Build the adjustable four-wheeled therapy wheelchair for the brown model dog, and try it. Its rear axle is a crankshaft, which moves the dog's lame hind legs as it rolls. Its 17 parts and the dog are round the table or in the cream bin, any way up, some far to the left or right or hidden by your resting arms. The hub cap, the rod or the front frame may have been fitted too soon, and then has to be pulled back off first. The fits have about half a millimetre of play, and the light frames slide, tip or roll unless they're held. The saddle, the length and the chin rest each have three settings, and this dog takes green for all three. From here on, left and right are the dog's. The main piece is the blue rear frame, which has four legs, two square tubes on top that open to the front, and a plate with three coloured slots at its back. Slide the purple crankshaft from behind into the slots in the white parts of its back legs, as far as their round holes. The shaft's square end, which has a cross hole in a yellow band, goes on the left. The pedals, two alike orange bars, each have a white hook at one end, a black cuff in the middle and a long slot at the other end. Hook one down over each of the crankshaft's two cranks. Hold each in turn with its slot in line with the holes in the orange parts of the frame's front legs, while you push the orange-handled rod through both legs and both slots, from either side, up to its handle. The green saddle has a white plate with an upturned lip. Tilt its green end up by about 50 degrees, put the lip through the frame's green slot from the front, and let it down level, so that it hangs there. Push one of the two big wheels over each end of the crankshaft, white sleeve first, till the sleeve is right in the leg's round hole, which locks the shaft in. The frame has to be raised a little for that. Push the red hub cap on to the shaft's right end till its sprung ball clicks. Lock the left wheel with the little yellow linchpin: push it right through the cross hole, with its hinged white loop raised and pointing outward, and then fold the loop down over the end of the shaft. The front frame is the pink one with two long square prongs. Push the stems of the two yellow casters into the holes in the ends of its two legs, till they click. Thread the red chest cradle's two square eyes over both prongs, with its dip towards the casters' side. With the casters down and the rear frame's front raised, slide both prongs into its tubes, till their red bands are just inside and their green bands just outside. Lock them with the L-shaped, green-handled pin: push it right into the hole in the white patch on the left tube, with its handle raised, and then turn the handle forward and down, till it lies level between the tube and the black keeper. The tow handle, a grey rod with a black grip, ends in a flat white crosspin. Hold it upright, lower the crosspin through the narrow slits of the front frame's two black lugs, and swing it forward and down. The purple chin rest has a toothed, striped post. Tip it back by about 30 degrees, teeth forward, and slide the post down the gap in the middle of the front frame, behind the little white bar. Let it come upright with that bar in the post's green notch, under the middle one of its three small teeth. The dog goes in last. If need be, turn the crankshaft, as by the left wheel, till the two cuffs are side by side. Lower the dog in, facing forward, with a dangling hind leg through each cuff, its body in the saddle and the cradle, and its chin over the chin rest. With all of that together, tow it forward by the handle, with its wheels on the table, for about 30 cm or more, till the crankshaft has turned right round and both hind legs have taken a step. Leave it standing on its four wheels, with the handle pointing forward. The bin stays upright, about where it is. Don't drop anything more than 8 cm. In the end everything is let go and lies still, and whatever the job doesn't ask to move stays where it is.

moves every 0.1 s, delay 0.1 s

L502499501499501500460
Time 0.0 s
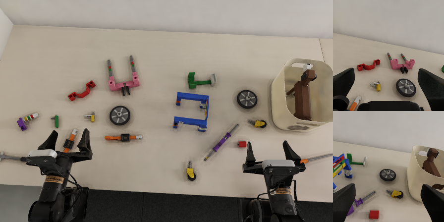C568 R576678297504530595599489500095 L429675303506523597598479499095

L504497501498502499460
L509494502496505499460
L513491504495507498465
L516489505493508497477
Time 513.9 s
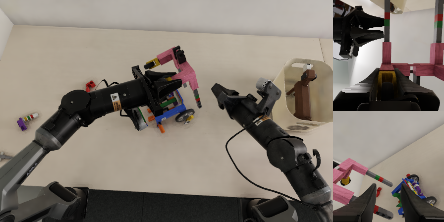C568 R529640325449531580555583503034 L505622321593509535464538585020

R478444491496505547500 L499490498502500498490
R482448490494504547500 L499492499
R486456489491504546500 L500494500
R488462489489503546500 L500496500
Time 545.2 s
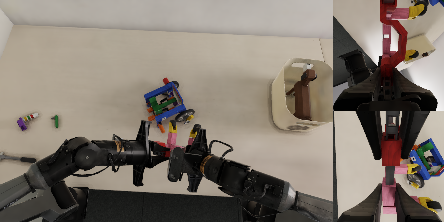C568 R513675289464585538516466593017 L501658284579560512512466593016

L506502501
L503501501
hold
hold
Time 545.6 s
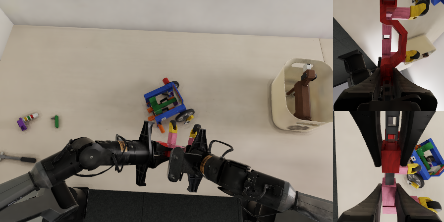C568 R513675289464585538516466593017 L502659284579560512512466593016

hold
hold
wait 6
L500499500501500500514
L500499500501500500508
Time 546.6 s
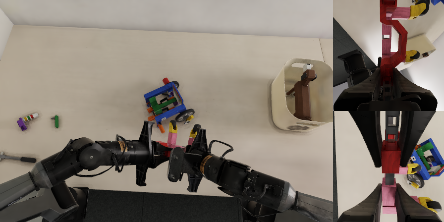C568 R513675289464585538516466593017 L502659284579560512512466593017

L500499500500500500506
hold
R502501499
R502501499
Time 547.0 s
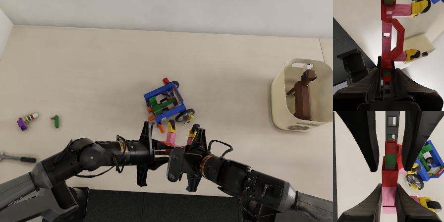C568 R512674289463585538516465592017 L502659284580559512511465593025

R502501499
R502501500
R502501500
R502501500
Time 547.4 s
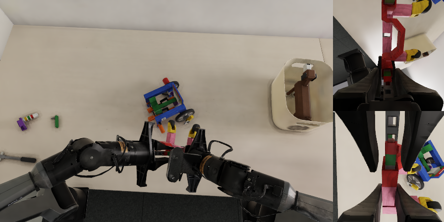C568 R512674288463585538516466593017 L502659284580560511512466593025

R502501500
hold
hold
hold
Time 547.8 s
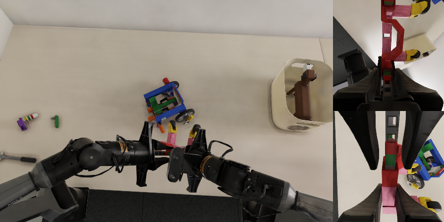C568 R513674288464585538516466593017 L502659284579560512512466593025

hold
L498498500
L496497500
L491493499
L486490497
L482487496
L479485496
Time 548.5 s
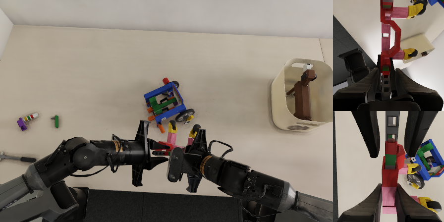C568 R513674288464585538516466593017 L498656284580559512512466593025

L477485496
L477484495
L479484487502505500500
L482483479504510500500
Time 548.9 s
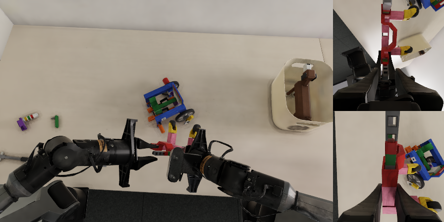C568 R513674288464585538516466593017 L491650282580559512512466593025

L485484465510520500500
L489484453515527500500
R500499500498503503490 L489488467525527501500
R499497501495507507490 L489492487532522501500
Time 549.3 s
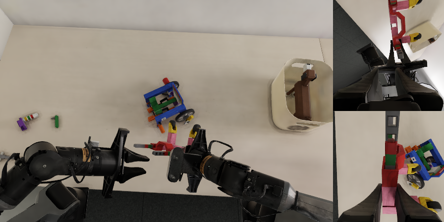C568 R513674288464585538516466593017 L485645271581558502532452582025

R497494501489515513490 L486502524533509505500
R495491502485522520490 L483510551530496508500
R493486503482526525490 L475518563524489512500
R492482505481528527490 L468525565519486515500
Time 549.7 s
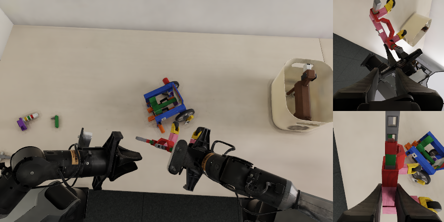C568 R512673288459584535539482590017 L480645281578559521538429559025

R492481506480529528490 L458534556513488521500
R492480507480529528490 L450539547510491525500
R493477510480529529490 L443541538509498530500
R494475512481529529490 L439543530509504534500
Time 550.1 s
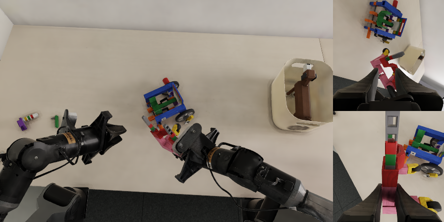C568 R510669290448579533568515572017 L466655298558570541547430554025

R495473513481529530490 L442540525510511536500
R496472514481529530490 L445536524512517537500
R498470516482528531490 L454528526515521536500
R499469518482528531490 L462520530518524534500
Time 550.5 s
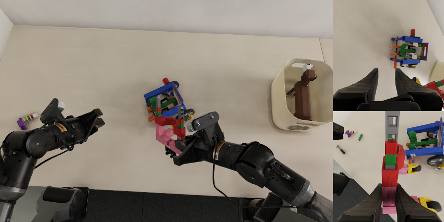C568 R508662293437569536577550540017 L448665307534582546578448536025

R502469519482528531490 L468514531519526533500
R504468520482528531490 L471511531519526533500
R506470519485525529490 L475510527516524530500
R506472518487522527490 L479509523513521527500
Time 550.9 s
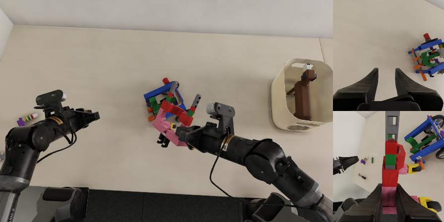C568 R507653299430556544564576505017 L438668316519580557597476502025

R506477514491516521490 L484508517509516521500
R505482511493512516490 L489507512506512516500
R504488507497507510490 L494507507502507509500
R502492504499505506490 L497507503500503504500
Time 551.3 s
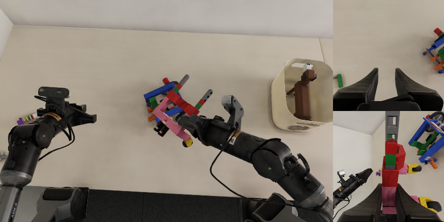C568 R508648302428549549550586488017 L433669321513577562599495486025

R501493503501503504490 L499507501
R502493503502502503490 L499506501
R502494502503501502490 L499506501
R501494502503501502490 L500506501
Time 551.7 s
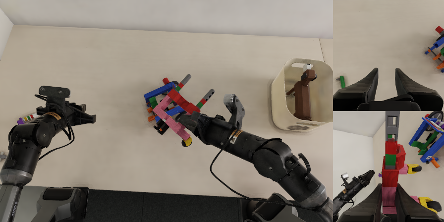C568 R508647302428548550548587487017 L433669321512578562599496485025

R501495502 L500505501
R500497501 L500504500
L500502500
hold
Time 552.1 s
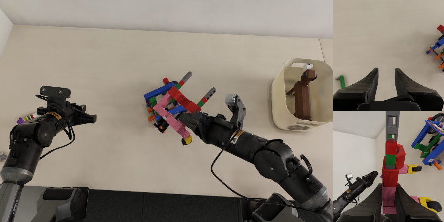C568 R508646303428545552547588489017 L433671321512578561599496485025

hold
hold
L508496502504501499521
L515493504508502498521
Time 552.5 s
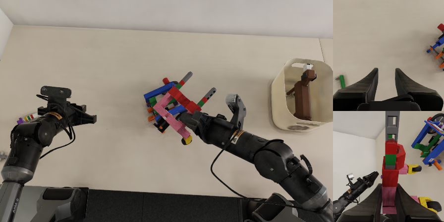C568 R508646303428545552546588488017 L433671321512578561599496485034

L534485505515505494511
L547476504522508491500
L558470498524512486500
L563467492523514482500
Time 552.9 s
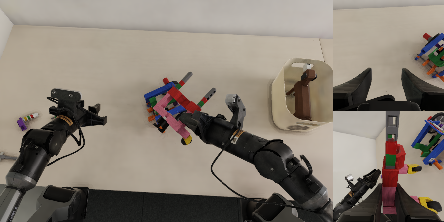C568 R508646303427545552546588488017 L446668322524565572597492475045

L564467483519517479500
L563467475515519477500
L559469466512521477500
L556470460509522476500
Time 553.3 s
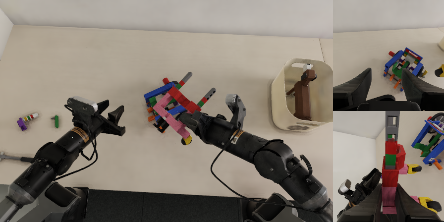C568 R508646303427545552546588488017 L467660316552543574585477453045

L550473454505523477500
L546475451503524478500
L537479456501522481500
L530483463499520484500
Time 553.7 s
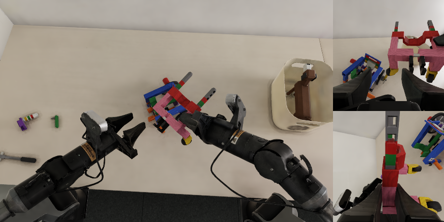C568 R508646303427545552546588488017 L482654301576526559565461434045

L521489479500514490500
L516494492500509495500
L510496498500505498500
L505498500
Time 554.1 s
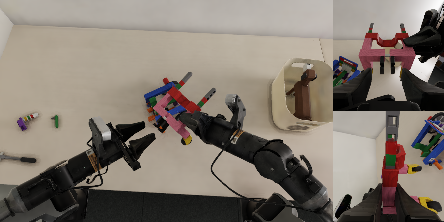C568 R508646303427546552546588488017 L488651296584519551553457427045

L503496500
L502495500
L502494500
L501494500
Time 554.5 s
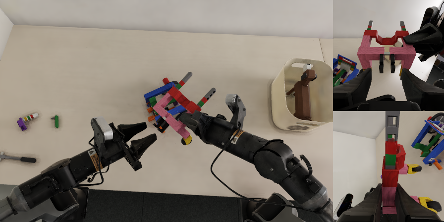C568 R508646303427546552546588488017 L488652296584519550553456428045

L501495501
L501497500
L501498500
hold
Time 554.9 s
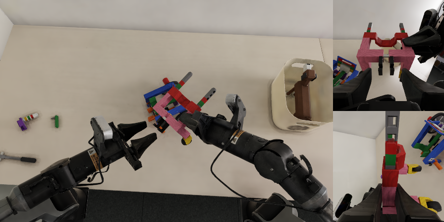C568 R508646303427546552546588488017 L488651296584518550553456427045

hold
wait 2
L504502502
L508504505
L512505507
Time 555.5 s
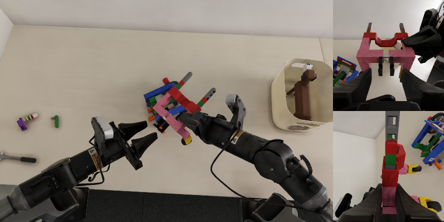C568 R508646303427546552546588488017 L489652297584519550553456427045

L514504508499500499500
L515503509
L515502509
L512500507
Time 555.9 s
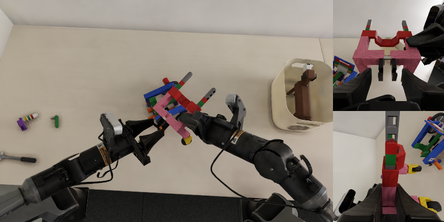C568 R508646303427546552546588488017 L494654300584520550553455428045

L509500505
L505499503
L503498501
L501498500
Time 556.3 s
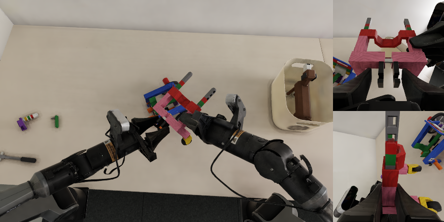C568 R508646303427546552546588488017 L497654302584520550553455428045

hold
L500499500500500499460
L500499500500500499460
L500499500500500499469
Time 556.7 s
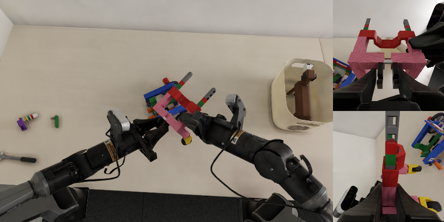C568 R508646303428545552546588488017 L497654301585520550553455428028

L500500500500500500472
L500500500500500500472
L500500500500500500472
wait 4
R500500500500500500514
R500501500500500500509
R500500500500500500507
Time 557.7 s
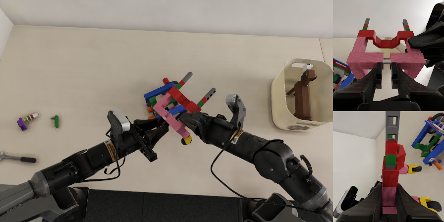C568 R508645303427545552546588488026 L497654301585520549553455428028

hold
R500503500
R500503500
R500502500
R500502499
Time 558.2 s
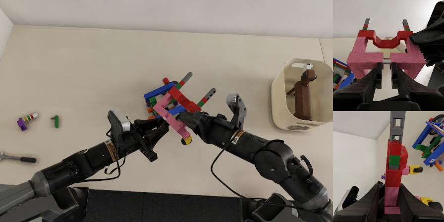C568 R508645303427545552546588489026 L497654301585520549553455428028

R500502499
R500502499
R500502499
R500502499
R500502499
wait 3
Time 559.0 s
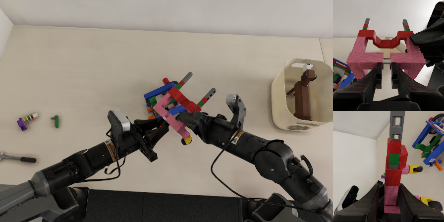C568 R508645303427545552546588489026 L497654301585520549553455428028

R507497495
R513492491
R520488485
R524485483
R522485484
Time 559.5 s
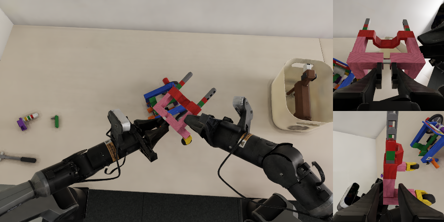C568 R514643299428546552546588487026 L497654301585520549553455428028

R518486486
R510488491
R504491496
R501493499
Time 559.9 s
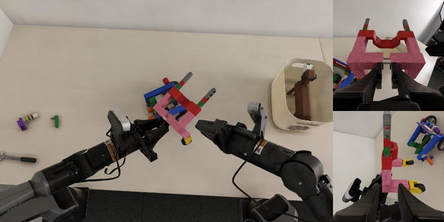C568 R518641296428546551547587487026 L497654301585520549553455428028

R501494500
R501494500
R500494500
R500495500
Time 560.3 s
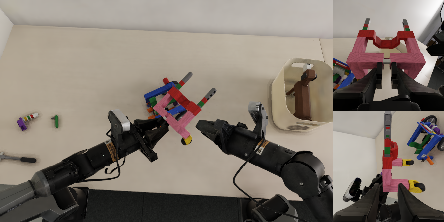C568 R518640296428546551546588487026 L497654301585520549553455428028

R500497500
hold
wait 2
R500508499501497495500 L497493506502497500490
R501516497502494490500 L494486512503495500490
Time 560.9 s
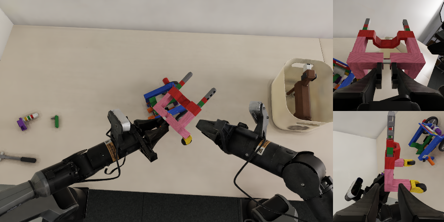C568 R518639296427545552547588489026 L497654302584520550553456428028

R504535493503488479500 L487469522507492501490
R507552490503484471500 L481454529509489502490
R512563486502479464500 L472447533510486505490
R516570485501477461500 L465447533510485507490
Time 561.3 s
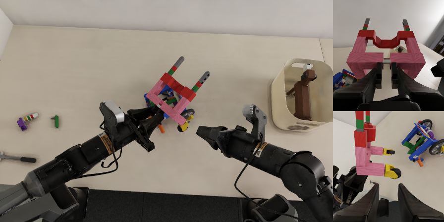C568 R521650293433559545567574503026 L492642310578517561562462431028

R522568484500475460500 L455470537505482514490
R527565483500474461500 L447492541501480520490
R532561484499474461500 L448513537496483522490
R524543489499482473500 L461517525494491517490
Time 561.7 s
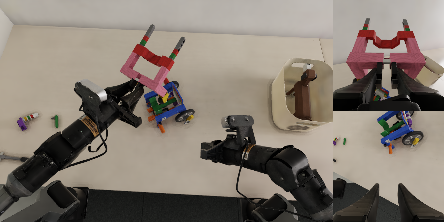C568 R529669287452583530587541526026 L476635323558526577581478446028

R526541490498482473500 L462522523491494517490
R531542497499481470500 L456527522488495519490
R540548502500478463500 L448533522486495521490
R533544526505489468500 L449534515484499519490
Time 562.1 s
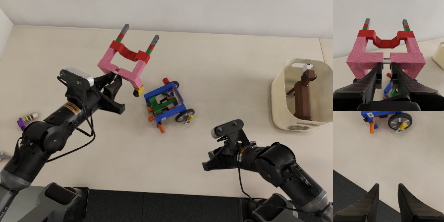C568 R539681286474594523588513545026 L460642330544545578589490455028

R522536547510499476500 L453531510484502515490
R503525564515510491500 L460523505487507510490
R489518570518515503500 L464518503490510506490
R478514570518516512500 L469509502496513502490
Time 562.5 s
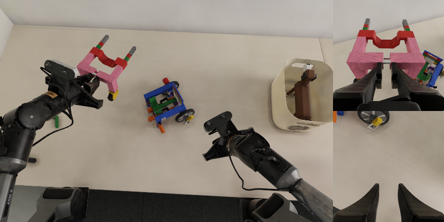C568 R543691303493594534590491542026 L444650332538562569589497454028

R473513569517514516500 L472501502500515499490
R473518553515500508500 L474498504505516497490
R475523536512487499500 L475498506509516496490
R486523513508477487500 L478518509508515495490
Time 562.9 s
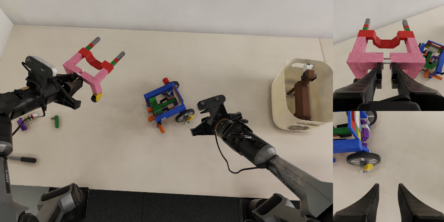C568 R535696322486586550593494536026 L433651334547560565582499442028

R495521497505472479500 L481536512506513494490
R500515490503473476500 L487548509502511493490
R502512490502475476500 L491552505500508493490
R499507496502481481500 L497541501500506494490
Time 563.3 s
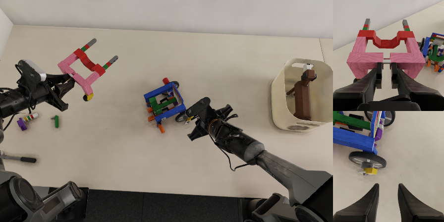C568 R534699323489585552575473560026 L425664339555555563575500434028

R496503502502486485500 L501530499500505494490
R492499508502493493500 L503516499500503495490
R490497510502498498500 L504508498500502495490
R490497511501502502500 L504503498499501495490
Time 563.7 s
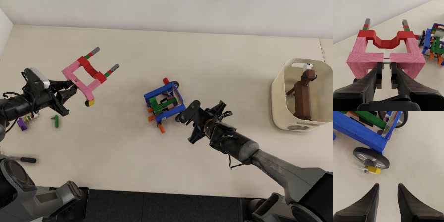C568 R531698325491584553564464568026 L424671339557554562573500432028

R490497510500504504500 L505502498499501495490
R489497511500505505500 L505502498499501495490
R489497511499506507500 L505502498499501495490
R489498511499506508500 L505501497499501496490
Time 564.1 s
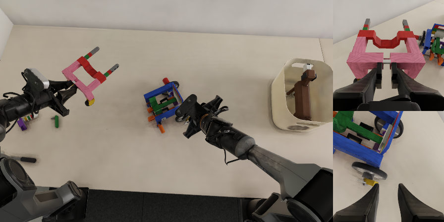C568 R527696329488583555568466565026 L424671339558553562574499432028

R488498511499506508500 L505500498499501497490
R488497512500507509500 L503500498
R488496512500507509500 L502500499
R488496512500507510500
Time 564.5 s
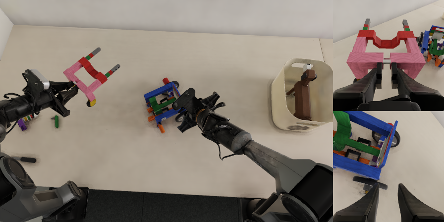C568 R523694333485581556574472561026 L425671339560552561573497432028

R489496512500506509500
R489496512499506509500
R489496512499506509500
R489496513499506509500
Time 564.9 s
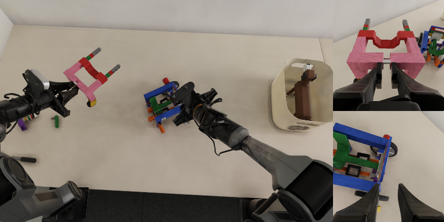C568 R520691337481579558580478556026 L425671339560552561573496432028

R489496513500505509500
R489496512500505509500
R490496512500505509500
R490495512500506509500
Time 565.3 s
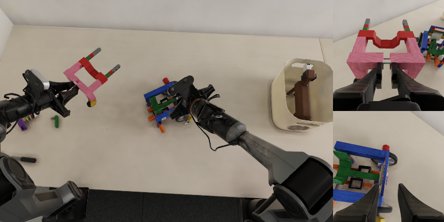C568 R516689341477577560584484552026 L425671339560552561573496432028

R490495512499506509500
R490495512499505509500
R491496512499505509500
R491498512500504508500
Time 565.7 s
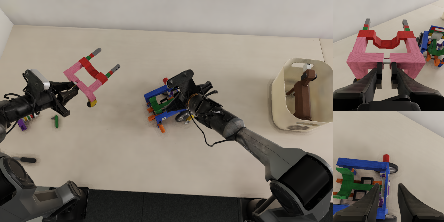C568 R512686344474575561588492547026 L425671339560552561573496432028

R492501512500504506500
R493504511500503505500
R495507510500502503500
R497508508
